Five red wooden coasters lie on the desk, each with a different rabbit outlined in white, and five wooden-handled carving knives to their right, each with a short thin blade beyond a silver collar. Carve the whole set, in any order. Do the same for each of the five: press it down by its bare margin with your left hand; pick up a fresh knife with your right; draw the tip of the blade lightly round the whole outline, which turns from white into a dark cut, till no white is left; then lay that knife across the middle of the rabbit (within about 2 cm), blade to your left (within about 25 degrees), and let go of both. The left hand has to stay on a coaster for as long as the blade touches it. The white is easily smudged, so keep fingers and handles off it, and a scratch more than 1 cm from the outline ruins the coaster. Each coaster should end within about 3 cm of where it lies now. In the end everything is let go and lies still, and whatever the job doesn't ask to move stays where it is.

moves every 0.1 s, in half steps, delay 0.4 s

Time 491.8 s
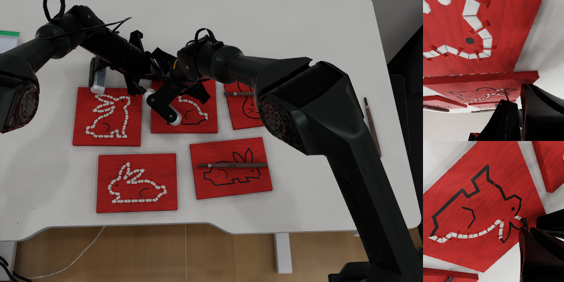C567 R499703367482593532421467552007 L493705371569572502501496600000

R518468491497502499493 L499508496
R524470507500506500493 L499510496
R538480523500510500493 L499508496
R554488532500514500493 L499508496
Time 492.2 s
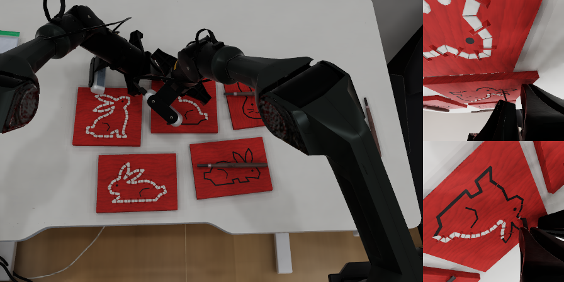C567 R499703366483593531421468552007 L493705371569572502501496600000

R551502531497512499493 L499508496
R539512527497510499493 L499510496
R520512514 L499510496
R509514501 L499508496
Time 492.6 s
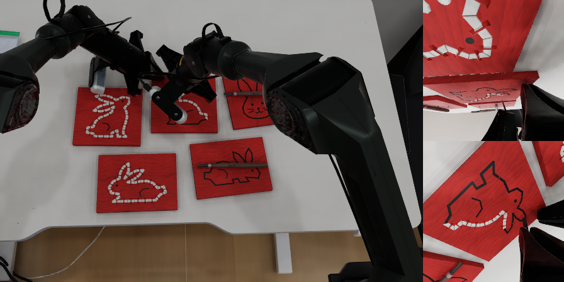C567 R503700367484594531423468555007 L493705371569572502501496600000

R502518495 L499508496
R500520494495498498493 L499510496
R501520491 L499510496
R502518487495498498493 L499508496
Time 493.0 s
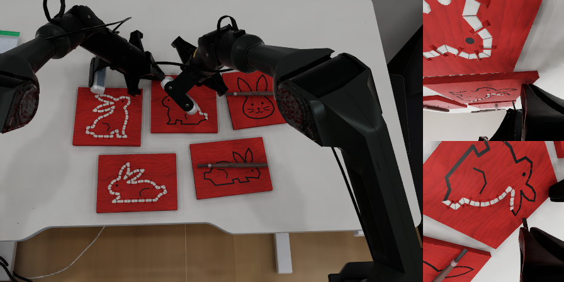C567 R509701371485593532426468559007 L493705371569572502501496600000

R503516478494498496493 L499508496
R505518471492498494493 L499510496
R506518468492498494493 L499508496
R505518466490496495493 L499508496
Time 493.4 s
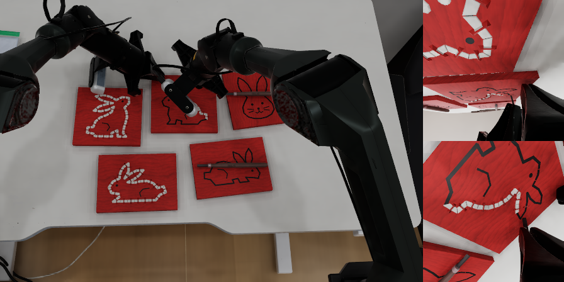C567 R509703371486594532425469559007 L493705371569572502501496600000

R503518461490496495493 L499508496
R502516457489494493493 L499510496
R497516456490494495493 L499510496
R495514455490494495493 L499510496
R494514458490494495493 L499508496
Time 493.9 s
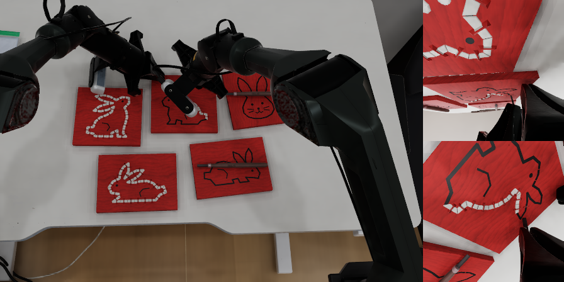C567 R509703371486594532425469559007 L493705371569572502501496600000

R492514458490494495493 L499508496
R490514461492494494493 L499508496
R489514462492494494493 L499510496
R489512463492492496493 L499510496
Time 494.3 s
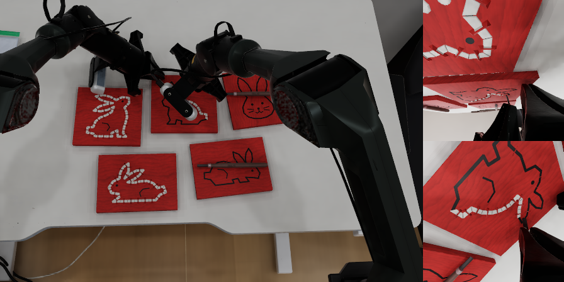C567 R508703369486594531425470558007 L493705371569572502501496600000

R491512463492494496493 L499508496
R494514464492494496493 L499508496
R493514462490494495493 L499508496
R496514465492494494493 L499508496
